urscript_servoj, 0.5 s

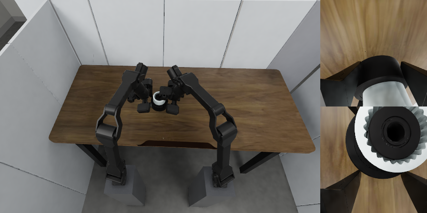R joints 30 111 104 -64 -14 -56, 363 7 94, 16 37 -92, 99 -6 15, 60. L joints -15 105 98 -69 16 -103, 367 102 98, 15 -32 -93, 98 -4 17, 58. Camera -181 25 865, 56 3 -83, 2 -100 -2
servoj([0.5241, 1.9396, 1.8139, -1.1091, -0.2419, -0.9722]) # right
rq_move(78) # right
servoj([-0.2603, 1.8302, 1.7070, -1.2107, 0.2747, -1.7944]) # left
rq_move(83) # left

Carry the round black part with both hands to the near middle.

servoj([0.4662, 1.9114, 1.7207, -1.0594, -0.2742, -1.0487]) # right
servoj([-0.3326, 1.8638, 1.6896, -1.1381, 0.2647, -1.8701]) # left
